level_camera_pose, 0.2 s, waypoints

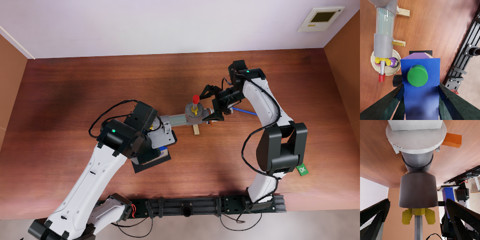R 82 736 325, -75 65 -12, 15 -1 -99, 90. L -99 686 154, 21 98 8, 38 -1 -93, 42. Camera 903, -1 94 35, 100 1 0
R521684331425565488515499401090 L475672288521598508538499407042

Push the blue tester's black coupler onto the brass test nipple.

R521684331425565488515499401091 L480675286525597507530500405030
